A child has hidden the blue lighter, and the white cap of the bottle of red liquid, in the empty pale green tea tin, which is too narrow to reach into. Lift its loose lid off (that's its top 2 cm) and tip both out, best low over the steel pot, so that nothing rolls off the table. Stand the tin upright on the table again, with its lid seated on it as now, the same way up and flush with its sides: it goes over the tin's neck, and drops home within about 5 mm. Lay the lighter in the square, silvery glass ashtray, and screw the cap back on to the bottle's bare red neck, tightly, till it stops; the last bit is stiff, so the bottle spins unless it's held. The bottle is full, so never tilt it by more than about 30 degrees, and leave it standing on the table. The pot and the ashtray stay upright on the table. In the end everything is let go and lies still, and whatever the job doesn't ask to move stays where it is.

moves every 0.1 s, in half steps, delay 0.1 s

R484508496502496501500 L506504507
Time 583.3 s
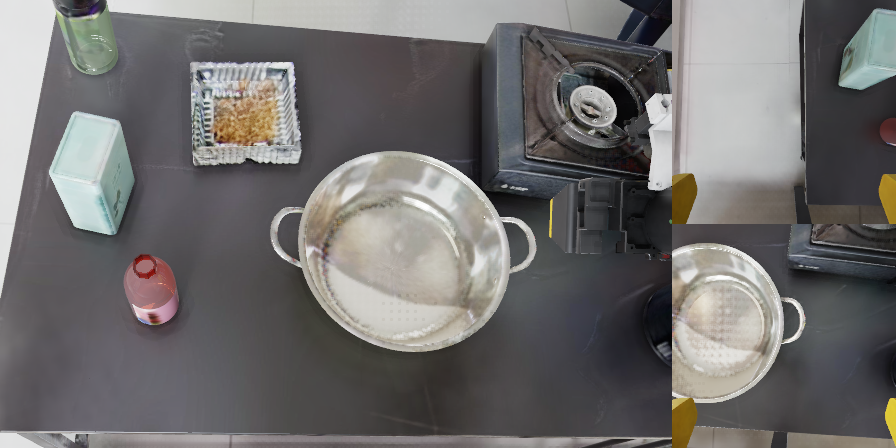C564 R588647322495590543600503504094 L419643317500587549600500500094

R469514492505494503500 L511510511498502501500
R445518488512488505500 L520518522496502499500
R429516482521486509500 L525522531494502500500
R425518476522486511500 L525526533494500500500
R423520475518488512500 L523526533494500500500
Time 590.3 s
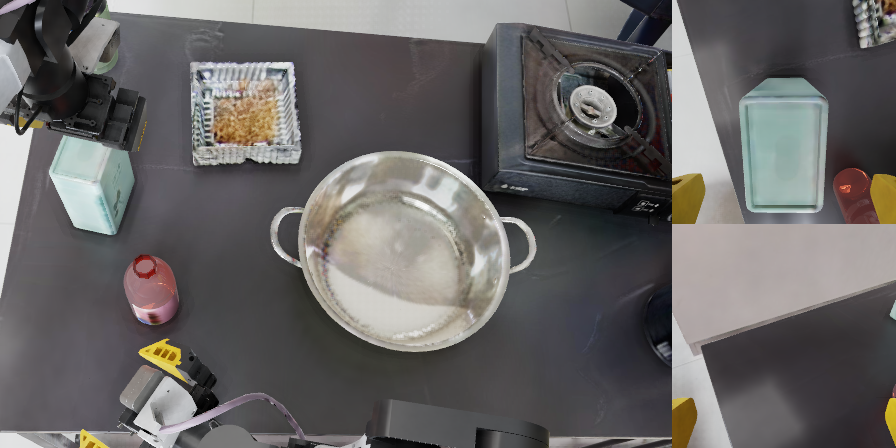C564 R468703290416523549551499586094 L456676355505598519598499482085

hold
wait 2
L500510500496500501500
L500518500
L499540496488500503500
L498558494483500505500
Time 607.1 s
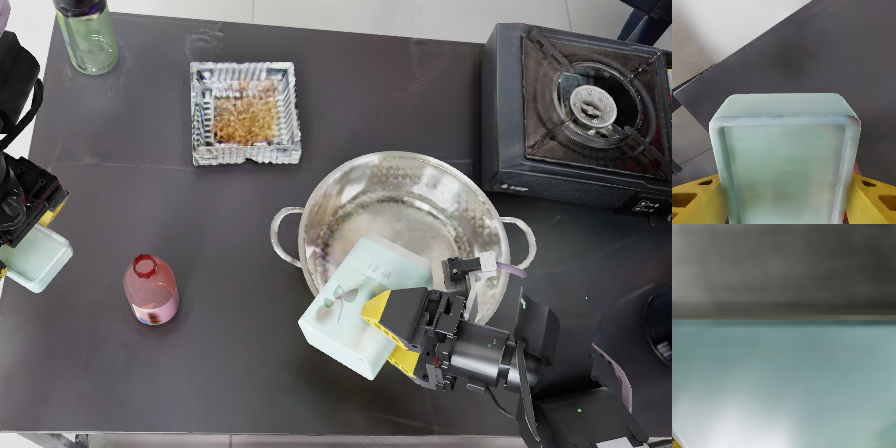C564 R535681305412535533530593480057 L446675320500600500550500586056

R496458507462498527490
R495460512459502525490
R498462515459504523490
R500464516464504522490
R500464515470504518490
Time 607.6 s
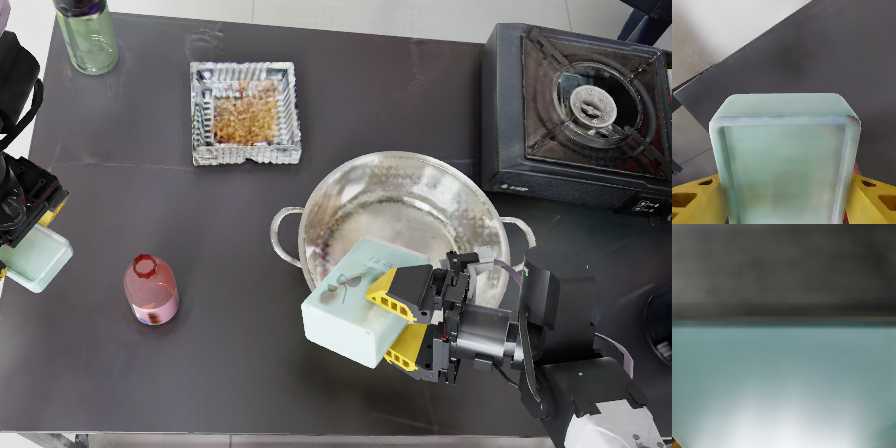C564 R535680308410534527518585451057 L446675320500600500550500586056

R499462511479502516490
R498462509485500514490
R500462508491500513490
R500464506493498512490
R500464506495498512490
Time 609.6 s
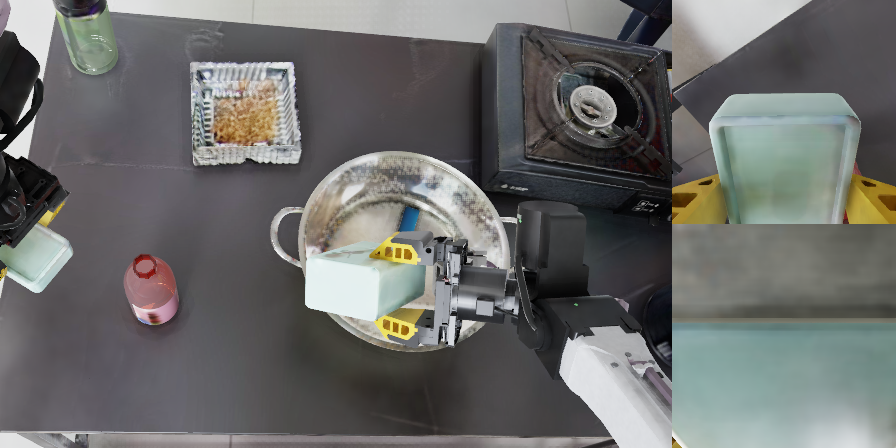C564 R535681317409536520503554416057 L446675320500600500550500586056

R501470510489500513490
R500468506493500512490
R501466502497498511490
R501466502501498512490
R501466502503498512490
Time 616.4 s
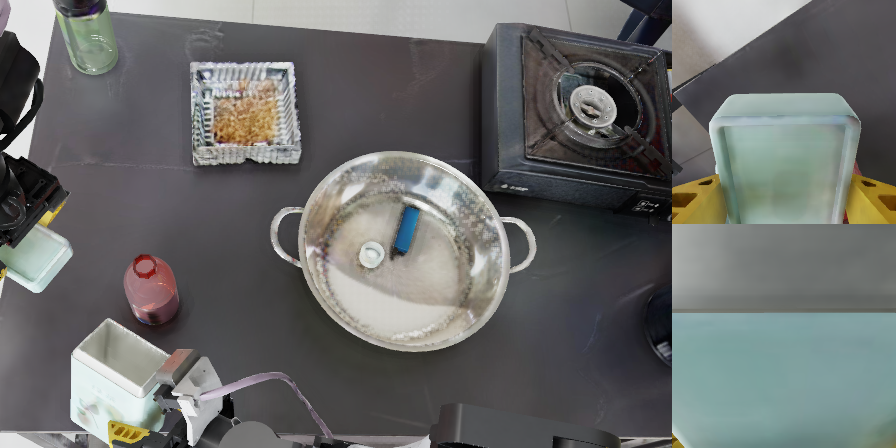C564 R470701287414529542551532580057 L446675320500600500550500586056

R431488537542500493490 L503500495
R434486538540500494490 L502500493
R437488544540500494490 L507496473
R435490552540500494490 L514494451
R452486546530502496490 L512486458
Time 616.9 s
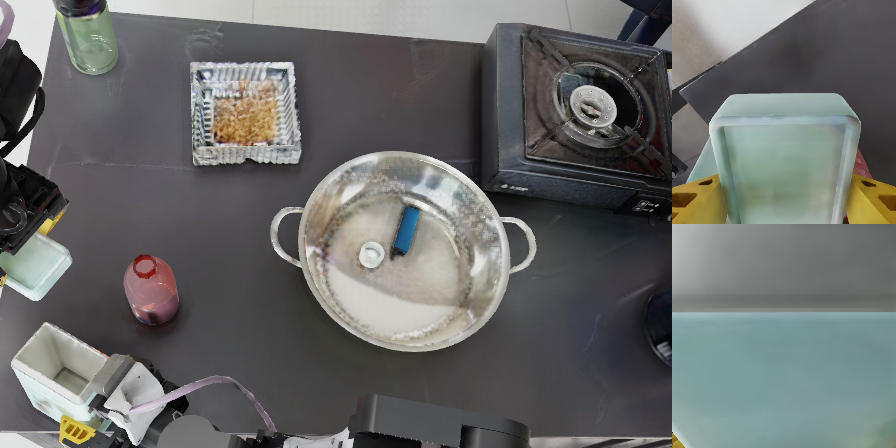C564 R457706291415527544548510587057 L446677315499600495550504586056

R471486541522504498490 L517478448510498497490
R484492533515504502490 L520484435508498498490
R485494529511504503490 L520488437506498498490
R492500525509504502490 L519494447508498498490
R499506521504504501490 L515504455506496498490
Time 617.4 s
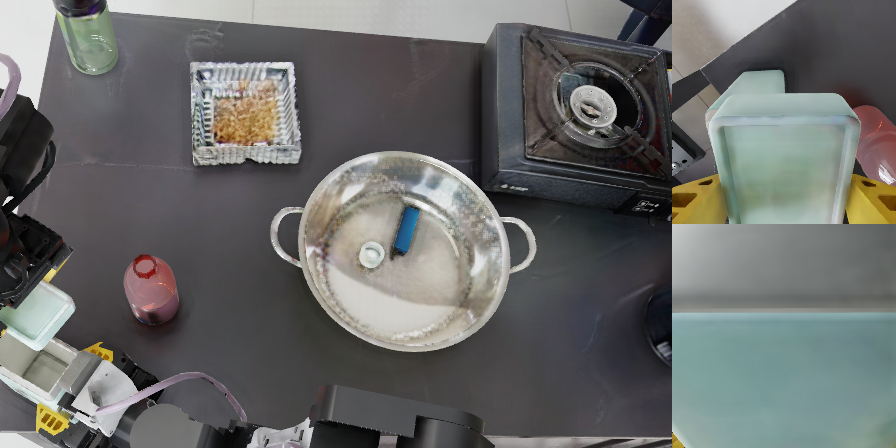C564 R452707294415524546548500588057 L448676304500600497551503586056

R501506518 L512516468504496499490
R503506518 L509522487506496498490
R505504517 L506518500508498498490
R505504517 L506512500506498498490
R503496518501504502490 L506500500508500498490
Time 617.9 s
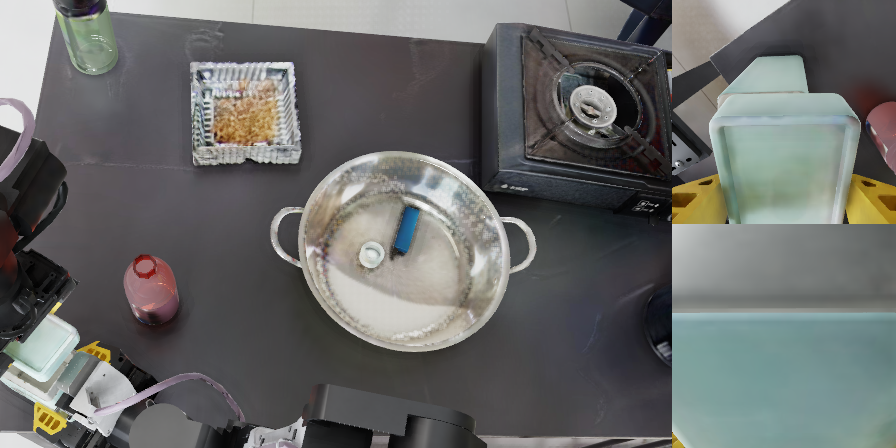C564 R452708294414523546547500588057 L449682299499600495550505587056

R499490519499502504490 L506494500508500498490
R496484518 L507490502508500498490
R496484518 L505490503508500498490
R501490518 L505490505508500498490
R503496518501504502490 L505490503508500498490
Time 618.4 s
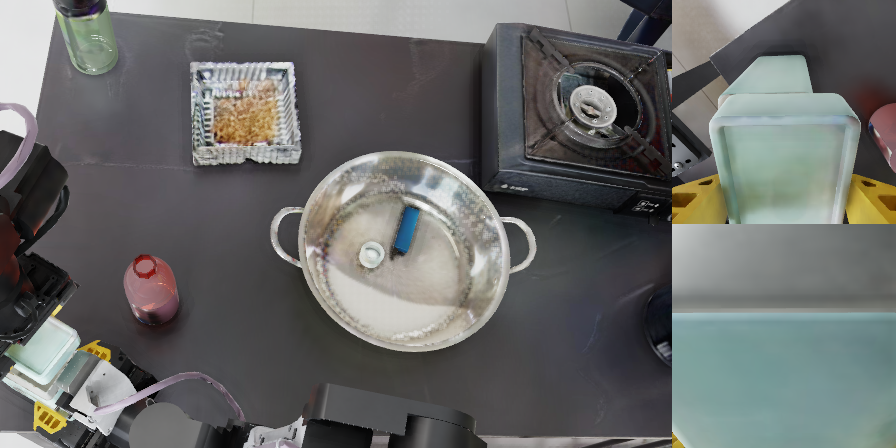C564 R452708295414523546547500588057 L449682299499600495550505587056

R505502517 L505490505508500498490
R507504517500506500490 L505490503508500498490
R506504515 L507490504508500498490
R506504515 L505490505508500498490
R506504515 L505490505508500498490
R506504515 L505490503508500498490
R506504515 L505490503508500498490
R506504515 L505490505508500498490
R506504513 L505490505508500498490
R506504513 L505490503508500498490
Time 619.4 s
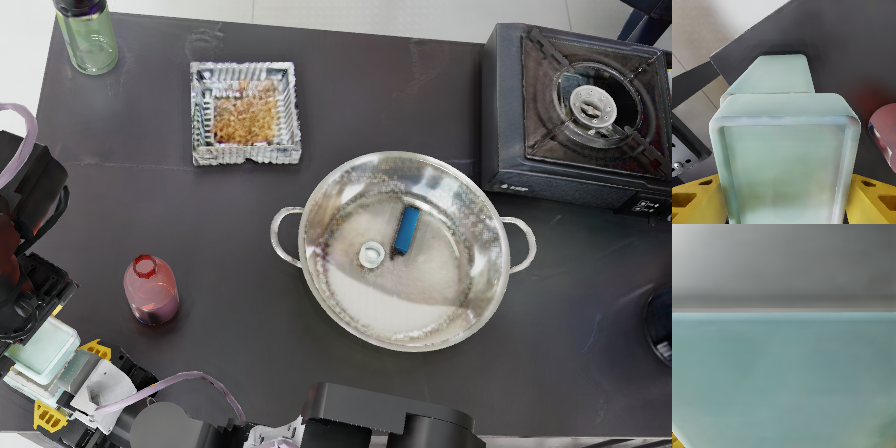C564 R452708295415522547548500588057 L449682299499600495550505587056

R502504508 L505490505508500498490
R501504504 L505490503508500498490
R501504504 L505490503508500498490
R503504503 L505490505508500498490
R502504501 L505490505508500498490
R502504501 L505490505508500498490
R502504501 L505490505508500498490
R502504501 L505490503508500498490
R502504501 L505490503508500498490
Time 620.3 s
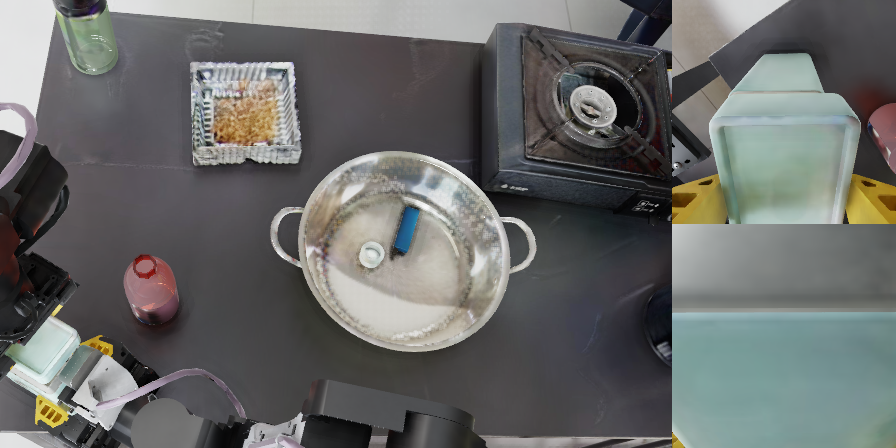C564 R452708296415522548549500587057 L449682299499600496550504587056

R502504501 L504494501
R502504501 L503496503
R502504501 L502498501
R502504501
hold
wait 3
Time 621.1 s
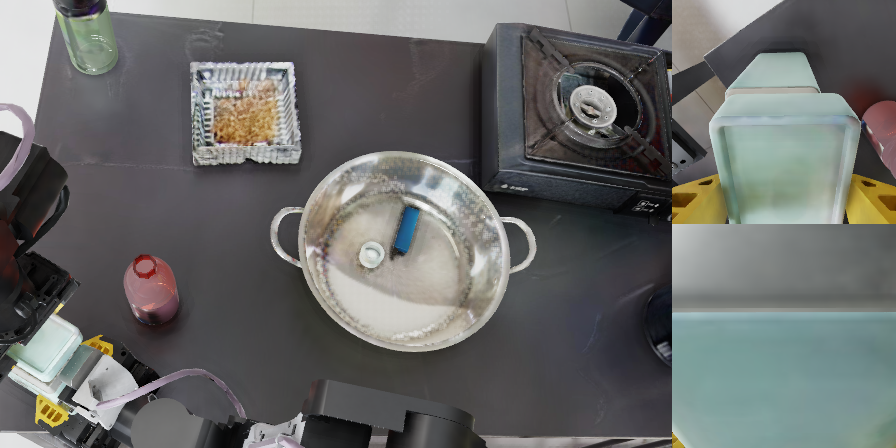C564 R452708296415522548549500587057 L450681299500600498550502587056

hold
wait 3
L499500498
L498500494
L497502490
L497502490
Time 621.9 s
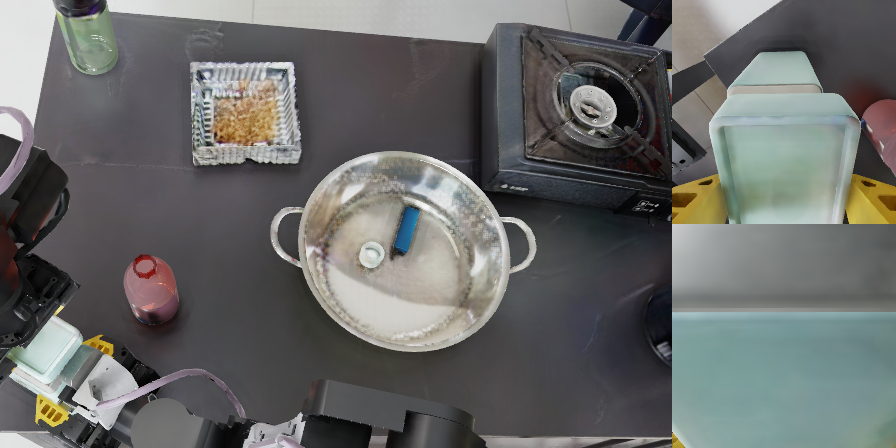C564 R452708296415522548549500587057 L450681298500600499550501587056

L498508492
L499514496
L499518496
L499518498
L499518498
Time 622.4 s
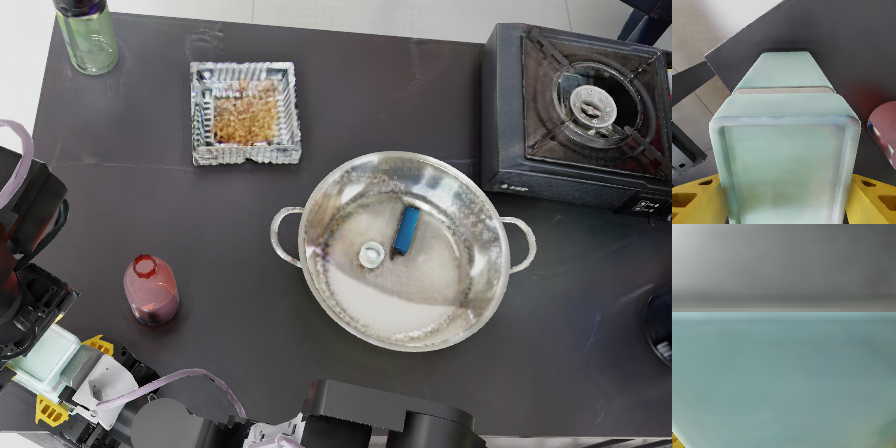C564 R452708296415522548549500587057 L449684297500600499550501587056

L500512500
L499512498
L502512499
L499510498
L499506498
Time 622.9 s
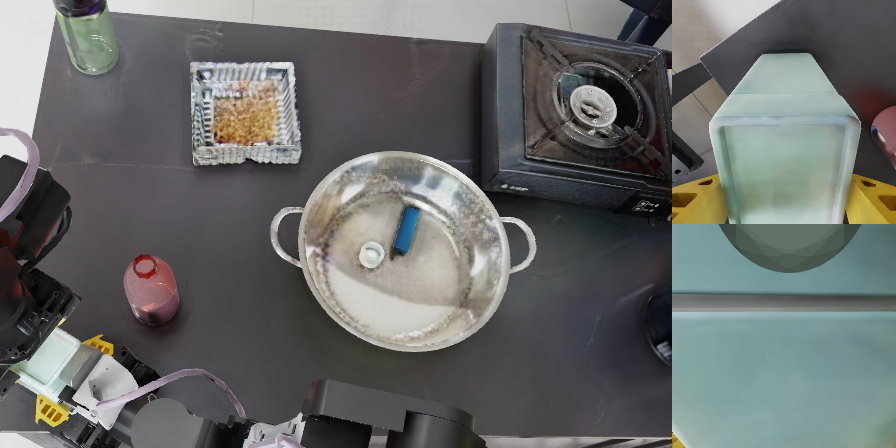C564 R452708296415522548549500587057 L450687297500600500550501587056

L499504498
L500504500
L499504498
L499504498
L499504498
L499504498
L499504498
L500504500
L499504498
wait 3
L499504498
R500502500500500500527 L499504498498500501516
R500502500500500500527 L499504498498500501517
R498494499502498501516 L500502500498500501512
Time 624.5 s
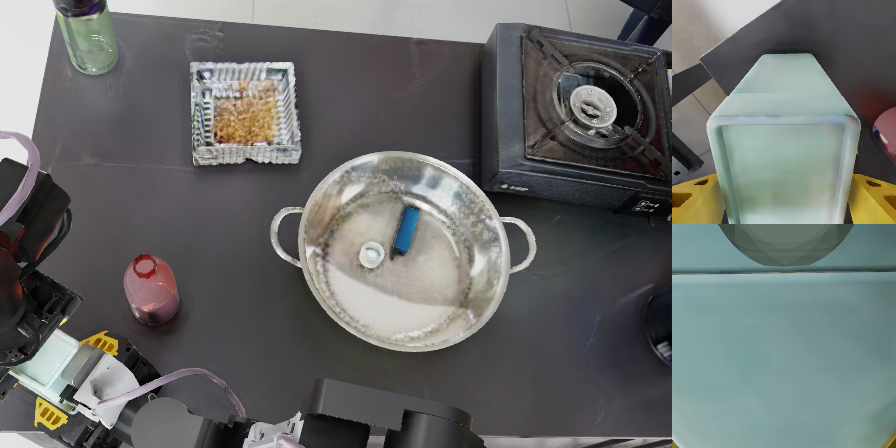C564 R453712297417526549551499586082 L449688297499600499550501587071

R492470492504496507500 L501498504
R487464489504496507500 L501498504
R487464489504496507500 L501496504
R495458483504496509500 L501490504
R504450476503494512500 L503484505
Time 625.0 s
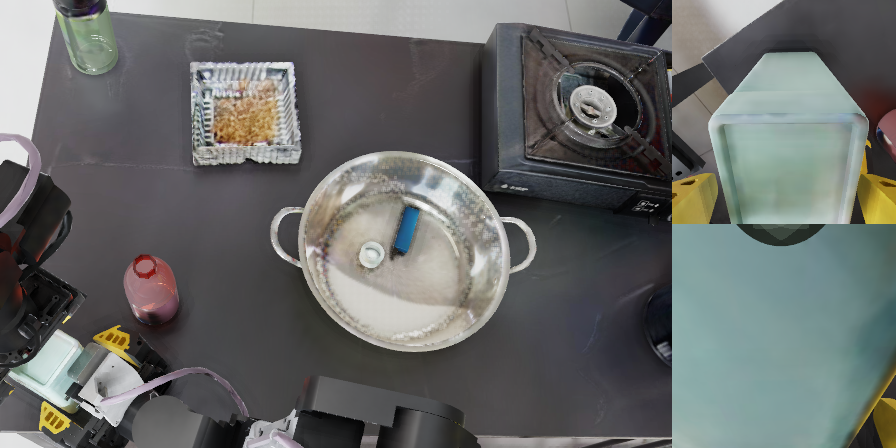C564 R454714298418528550551498586082 L449688297499600499550501587072

R526436464503494512500 L504466507
R538410457504494515500 L504450509
R522400465507494519500 L506454515507500496500
R517386464508494523500 L506454515507500496500
R525382460506494521500 L505450511
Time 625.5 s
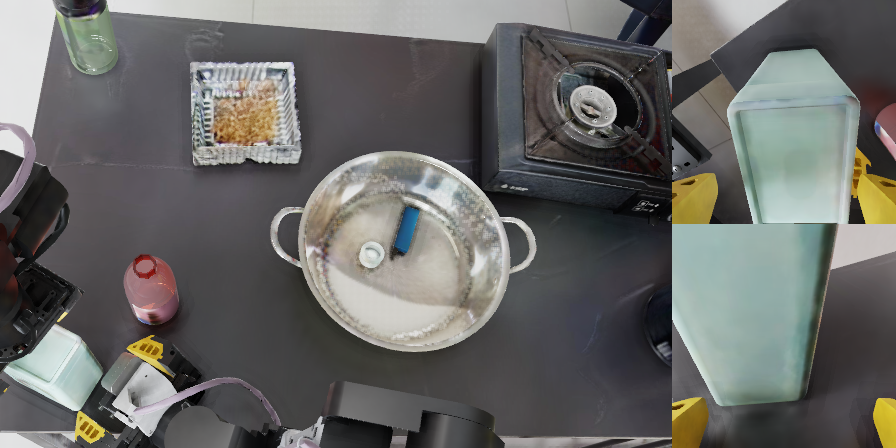C564 R465713295420532550552497585082 L449683296499600497550503587072

R521390463505494519500 L506452515505500497500
R523386479501500520500 L506462515505500497500
R533392493498504515500 L503470512
R532396498498506515500 L503472512
R532388512495512520500 L506476513505502497500
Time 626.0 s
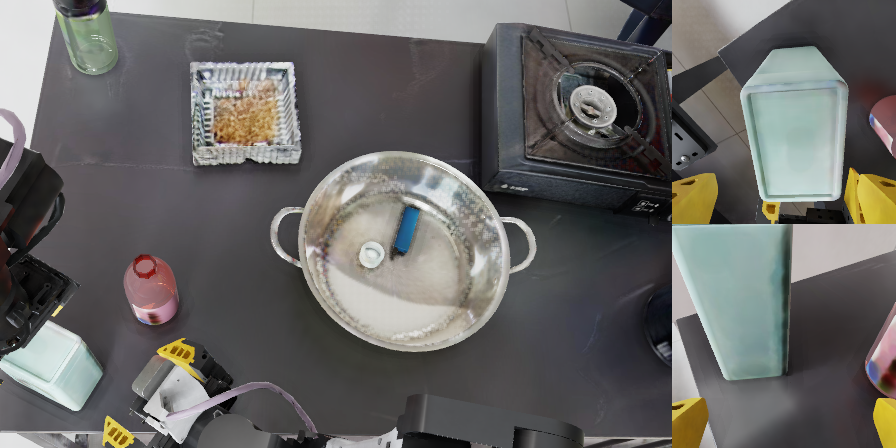C564 R475703293422534552555498584082 L449678296499600498550503587072

R540398527492518517500 L505480511505502497500
R549402537490522515500 L505482511
R550398541490526517500 L505482511
R550402541488526518500 L505482511
R546406540488526518500 L505482511
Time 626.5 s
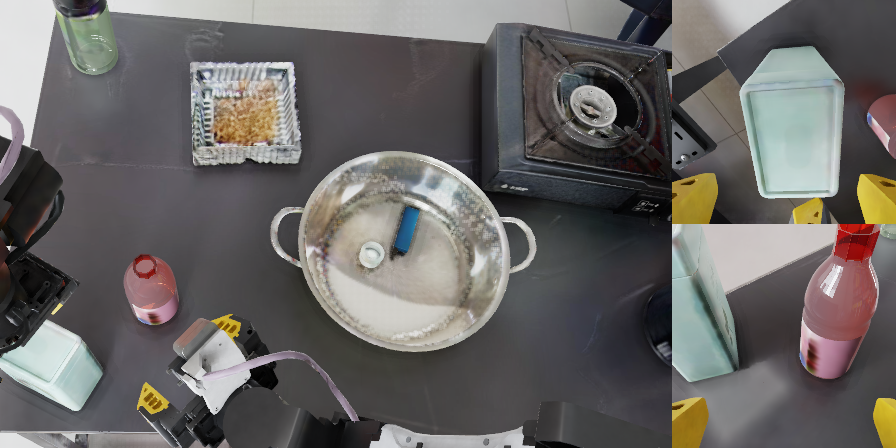C564 R488696301435545561569501573082 L449678296499600498550502587072

R543404544489526520494 L503482512
R540396547491526521494 L502486508
R527386549494524524500 L503492503
R525386549496526526494 L502494501
R530392550495526522494 L502494501
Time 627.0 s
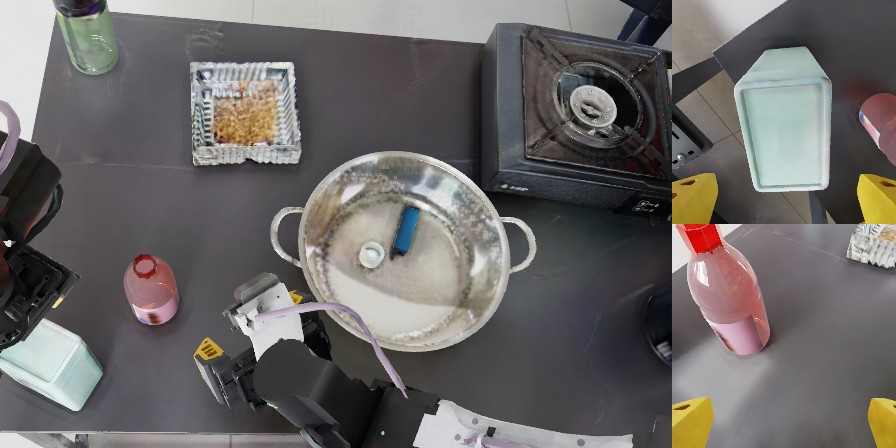C564 R503693310452557567583505555074 L450676298500600500550500587072

R529400548495524522500 L502496501
R530400550497524521494 L502496501
R532402551497524521494 L502496501
R527406547497522521500 L502496501
R525410549497522521494 L502496501
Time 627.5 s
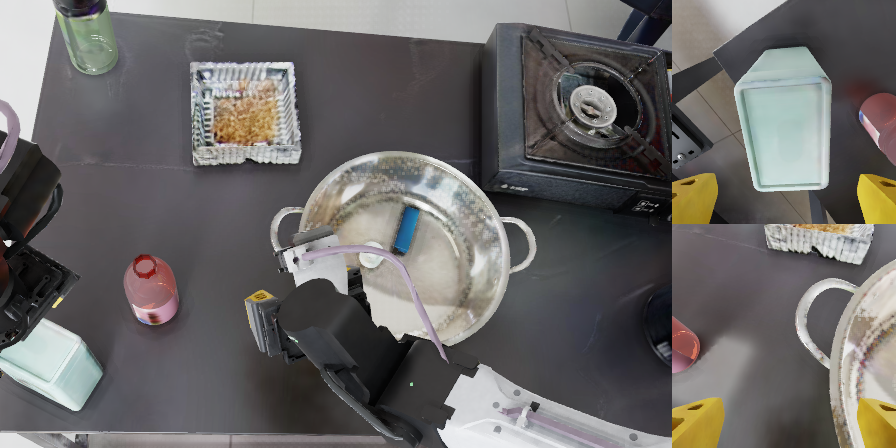C564 R518690320472567569594504534066 L450676298500600500550500587072

R528414551497522519494 L502496501
R523420548499520519500 L502496501
R524430550496518518494
R528442551493520514494
R525448549495518514500
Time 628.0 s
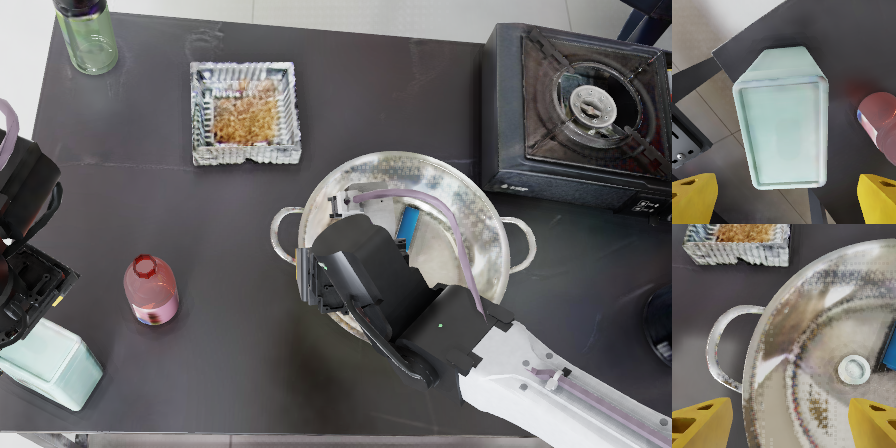C564 R531687329489575565599504512055 L450676298500600500550500587072

R524450552497518513494
R527454555497518513494
R525456555497518511500
R527458555497518511494
R528462559499520511494
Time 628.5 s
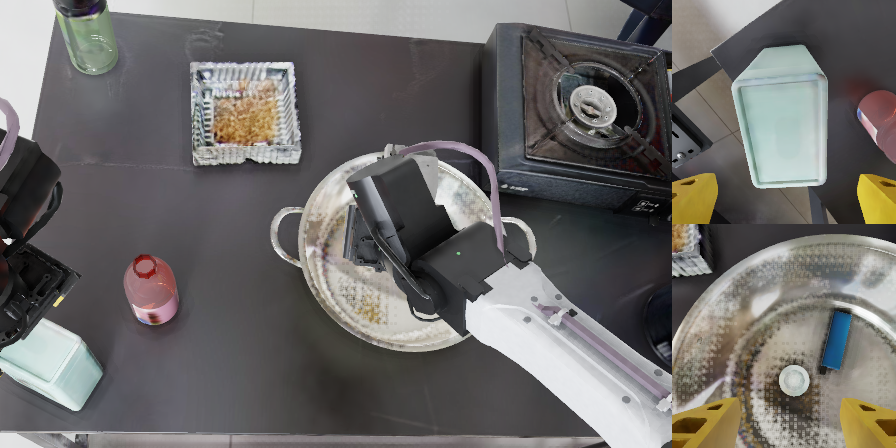C564 R544689338504583556600500492046 L450676298500600500550500586072

R526462559501520510500
R526470557500518508500
R521472555500516508500
R516472552502514508500
R501466543507508511500
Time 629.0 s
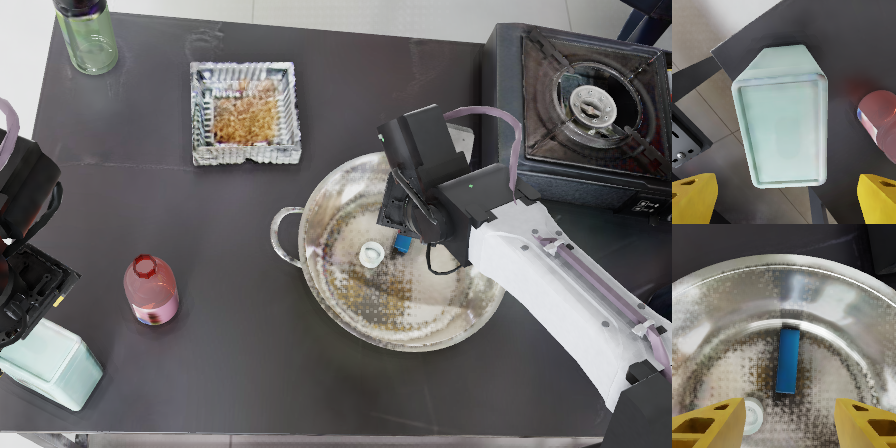C564 R556693346517588544596494474044 L450676298500600500550500586072

R491470536511502511500
R487472530513500511500
R485476531513500509500
R483478529513498509500
R482476527513498509500
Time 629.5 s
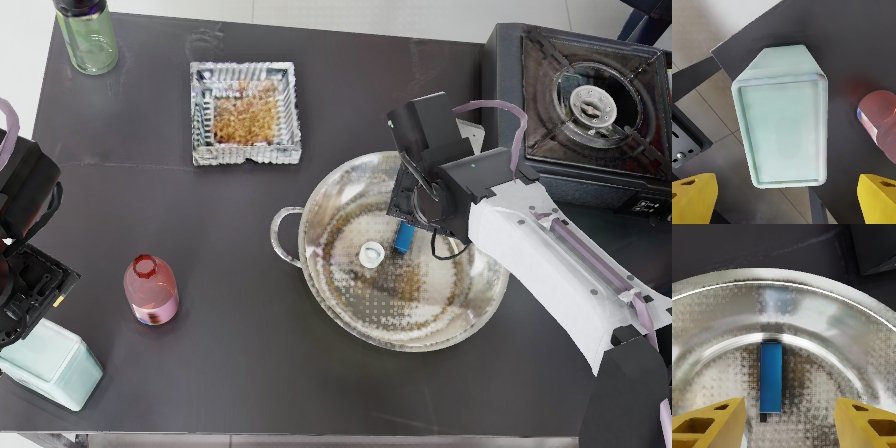C564 R559697348520589541595493470044 L450676298500600500550500586072

R480470526513498511500
R479472524515496510500
R477474523515496510500
R478480518513494509500
R478482512510494508500
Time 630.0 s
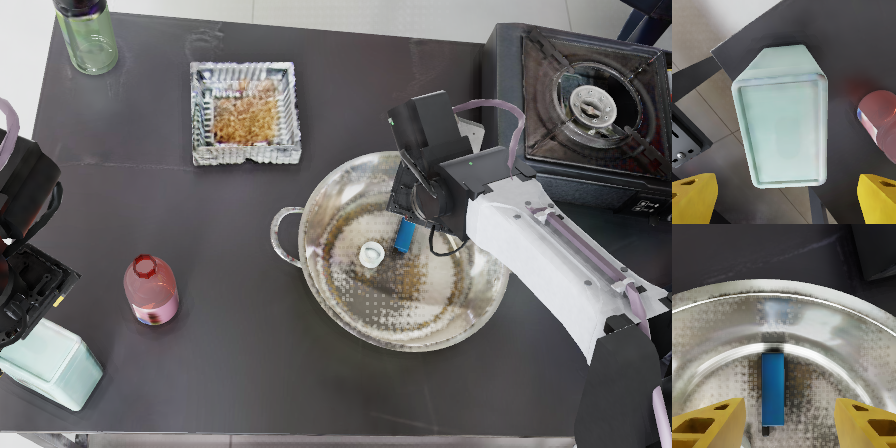C564 R559697350519589542595494469044 L450676298500600500550500586072

R480482510508494508500
R482480509508494508500
R480478510510494508500
R480478510510494508500
R480478510508494508500
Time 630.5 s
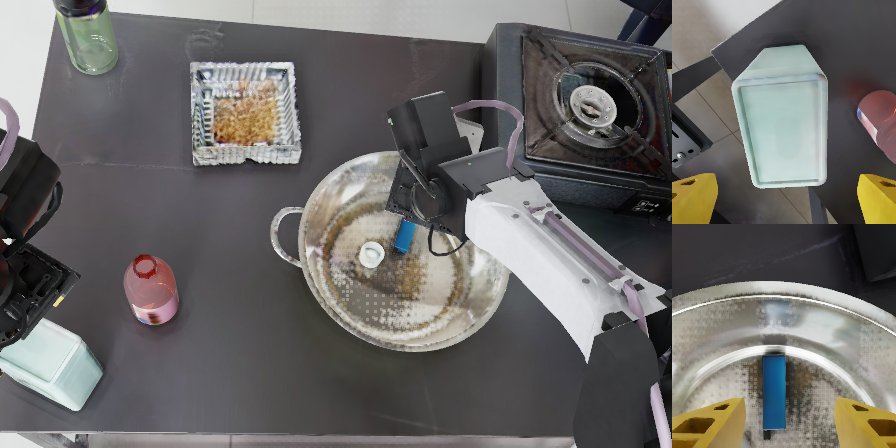C564 R559698351519589542595494469044 L450676298500600500550500586072

R480476510508494508500
R480476510510494508500
R480474510510494508500
R480474510510494508500
R480474510510494508500
R480474510510494508500
R480474510510494508500
R480474510510494508500
R481476507508494506500
R486478504505496505500
R490478503505496505500
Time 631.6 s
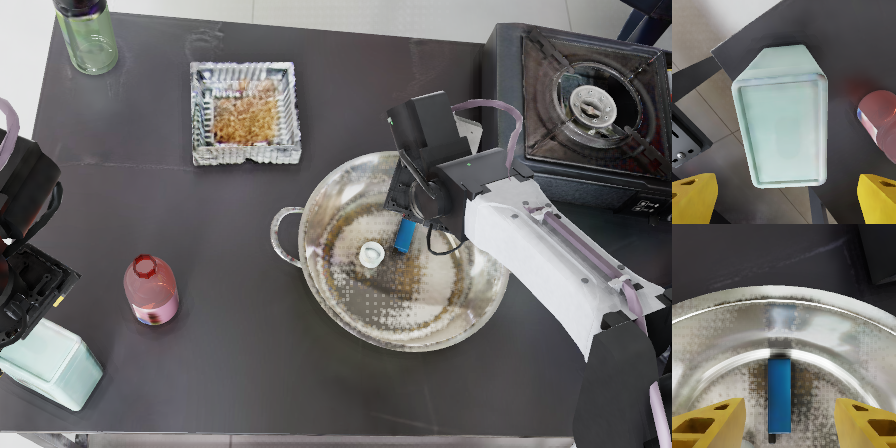C564 R558698351518588543595496469044 L450676298500600500550500586072

R493478504505496505500
R493478504505496505500
R493478504507496502500
R493478504507498502500
R493478504507498502500
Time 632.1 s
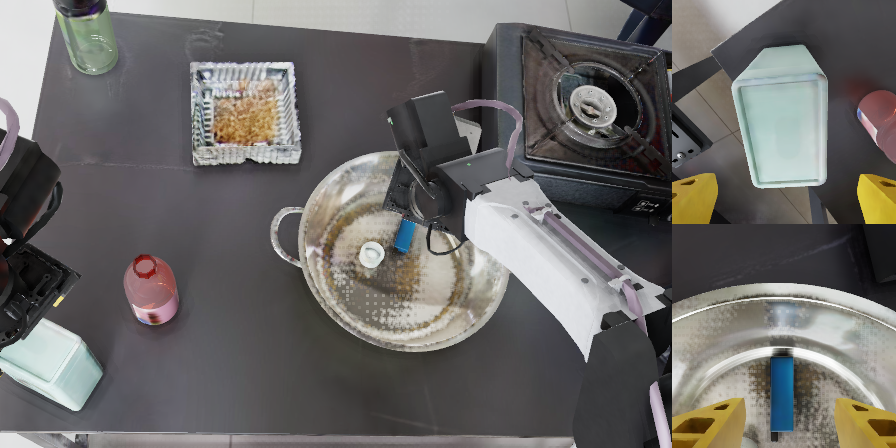C564 R558698351517589543595497469044 L450676298500600500550500586072

R495476503507498502500
R495478503507498502500
R495478503507498502500
R495486503507498502500
R493496504507498502500
R492518502505500503495
R491538498504500501495
R491556496
R490566492
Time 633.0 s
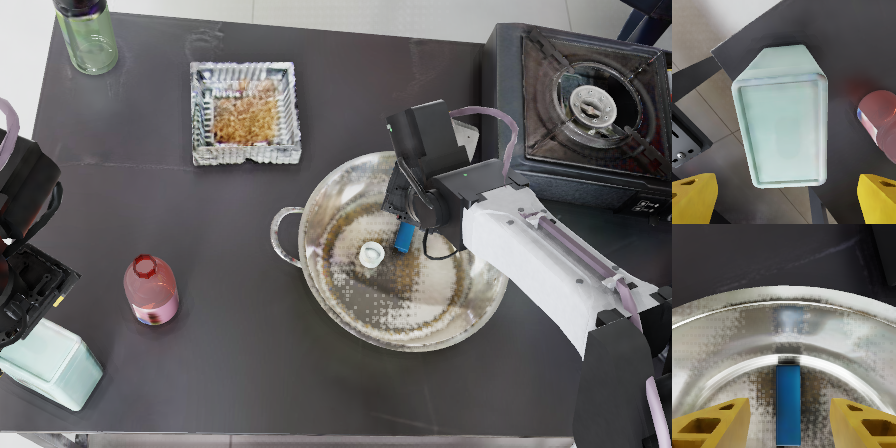C564 R557703353515587547595500469039 L450676298500600500550500586072

R492552492495500497500
R492544494
R492536500
R493536498
R495536495
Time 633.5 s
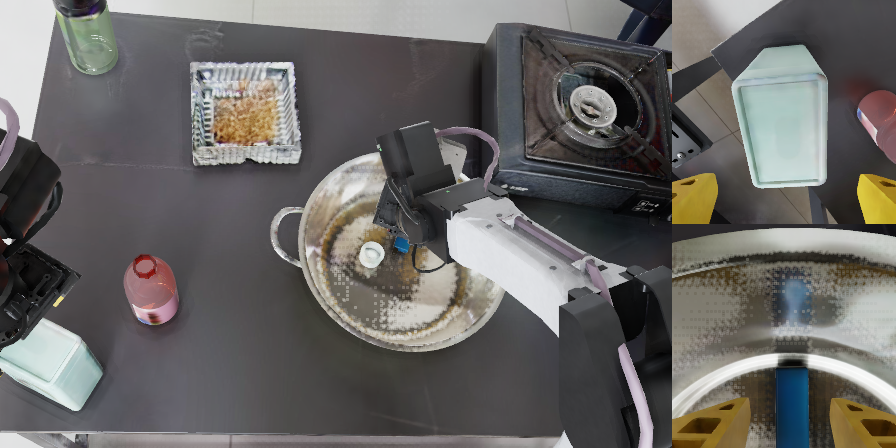C564 R557712352516587546595500468039 L450676298500600500550500586072

R495530495
R493524498
R495524497
R493522498
R495524497
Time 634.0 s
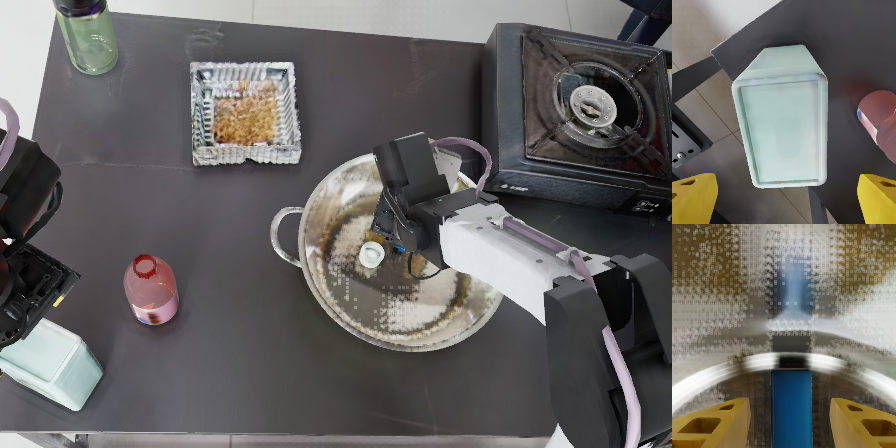C564 R557716352516587546595500468039 L450676298500600500550500586072

R495518495
R495514495
R495512495
R495512495
R495512495
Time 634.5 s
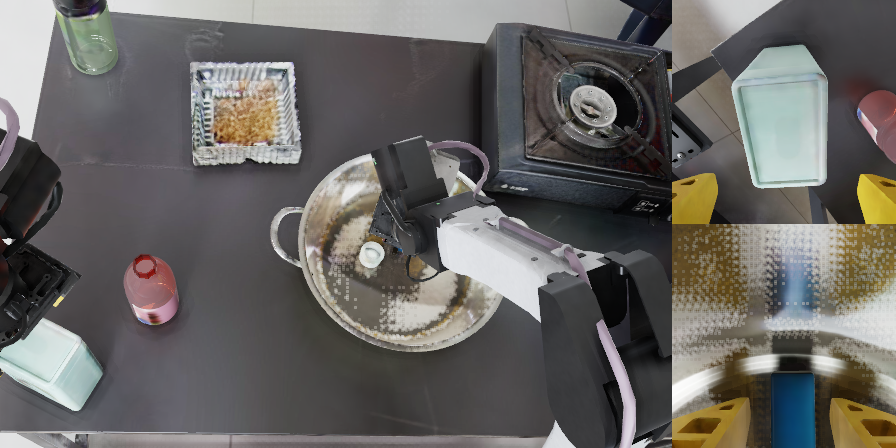C564 R557717352516587546595500468039 L450676298500600500550500586072

R495512495
R495512495
R495512495
R497512495
R497512495
R498510494
R498510494
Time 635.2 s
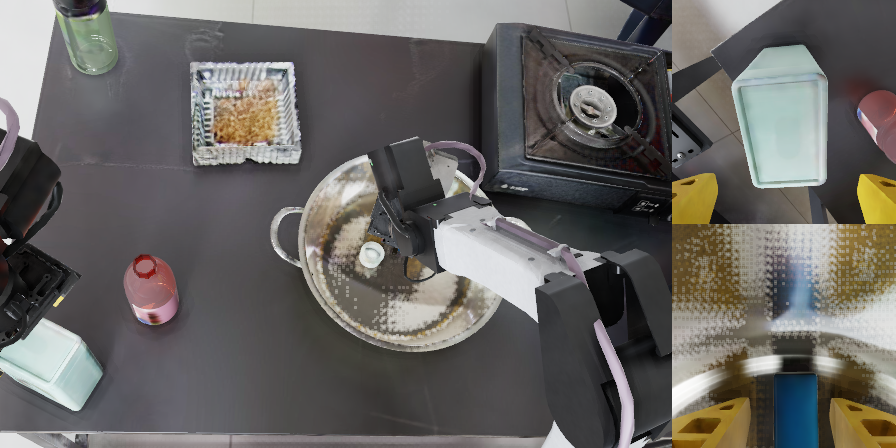C564 R556717352517587547595499468039 L450676298500600500550500586072

R498512492
R498510494
R498512494
R498510494
R498510492496500501495
R498510494496500501495
R500510494496500501490
R502510491496500499490
R504510491496500499490
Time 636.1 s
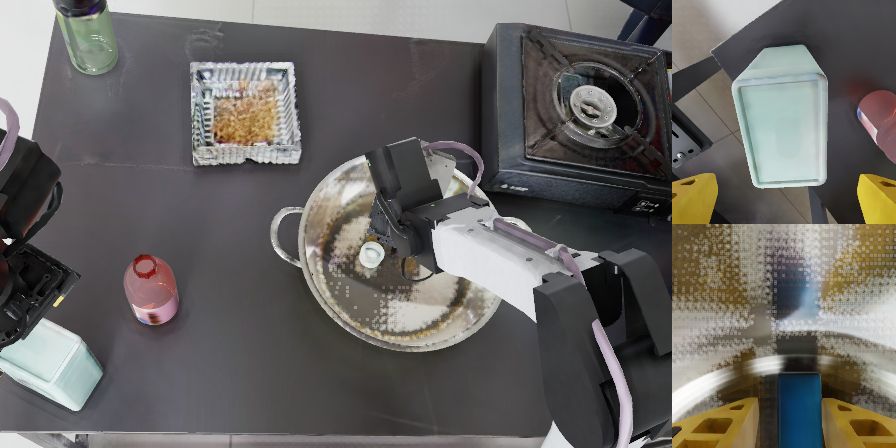C564 R555717353516586548595500468026 L450676298500600500550500586072

R506510492496500499490
R506510492496500499490
R506510490494500500490
R508510492494500500495
R506510492496500499495
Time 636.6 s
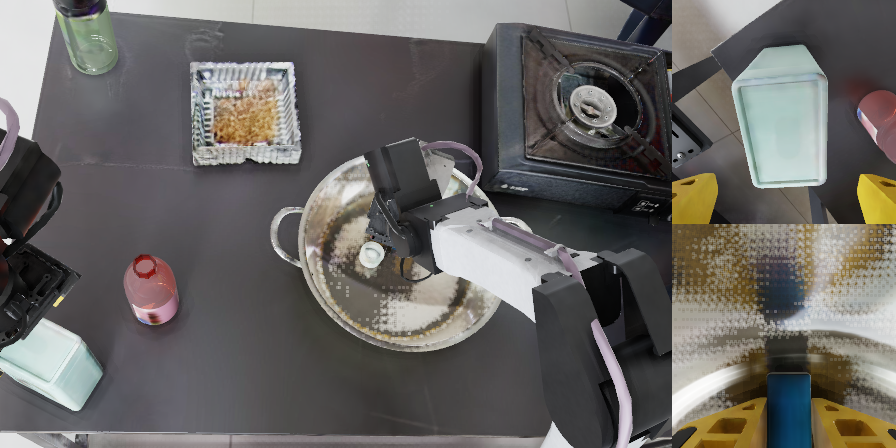C564 R555717353516586548595500468020 L450676298500600500550500586072

R506502492496500499495
R508492492494500500505
R506466492
R505438495
R502396501
R496358516510500506500
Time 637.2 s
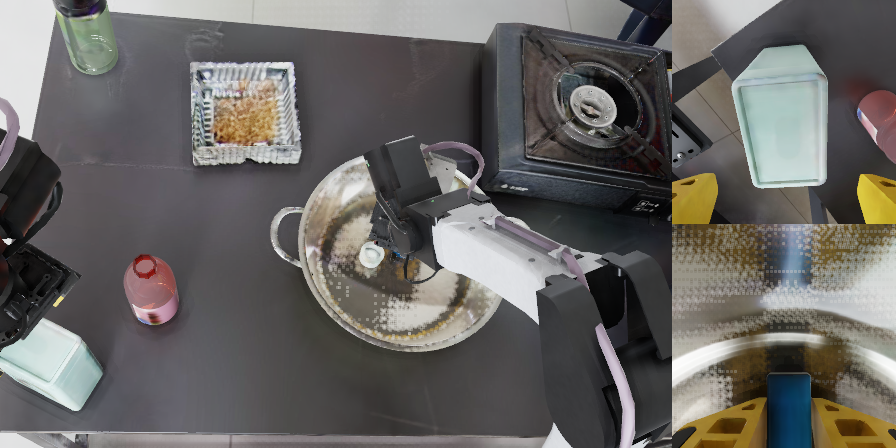C564 R558716347521590538595491469020 L450676298500600500550500586072

R487364537522500511500
R478348549526498512500
R476348542519494509500
R456360553521482509500
R436374564526472512500
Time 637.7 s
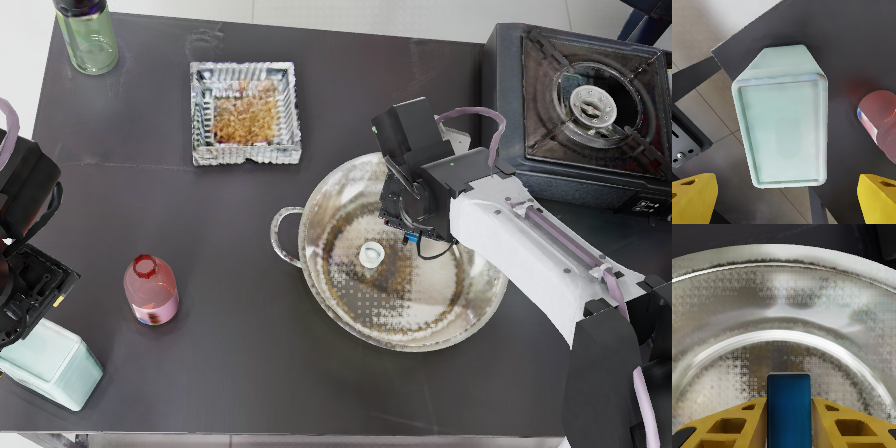C564 R555698351519590540595494470020 L450676298500600500550500586072

R441402551521470509500
R439426549516466506500
R433446553514462505500
R431454553513460503500
R424458557516458504500
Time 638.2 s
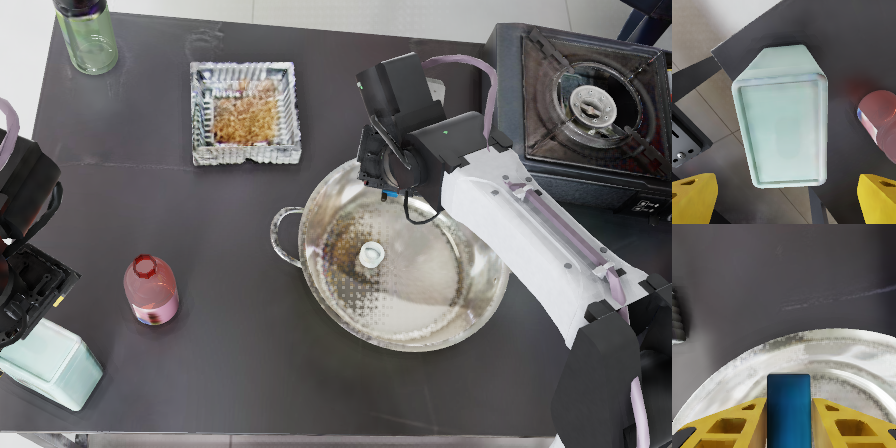C564 R543690360507587549599498488020 L450676298500600500550500586072

R421454560516456504500
R424454557516458504500
R422458558516456504500
R421460560518456506500
R424460557516458506500
